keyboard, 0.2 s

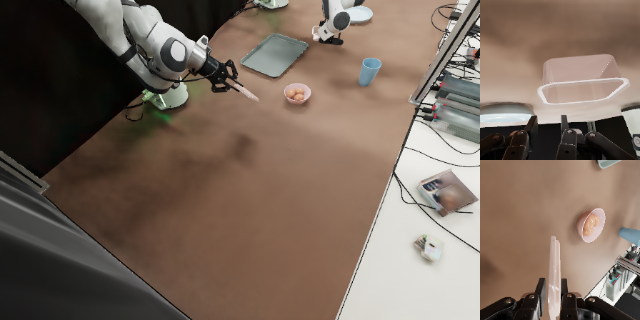R -59 658 798, 70 71 4, 61 -63 48, 20. L 440 785 1409, 14 52 84, -97 -7 21, 31. Camera 863, -6 82 57, 100 8 0

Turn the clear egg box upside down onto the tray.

R> x20 L> f9 w3
